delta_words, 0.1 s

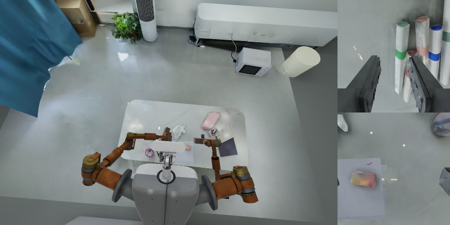R 309 1356 223, 2 96 27, 100 0 -8, 84. L -58 1536 287, -24 97 9, -38 -1 -93, 21. Camera 1591, 1 94 34, 100 -1 0

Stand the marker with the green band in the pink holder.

R left 3 down 2 near 3 tipaway 0 L right 1 down 12 near 4 tipaway 0 close 1
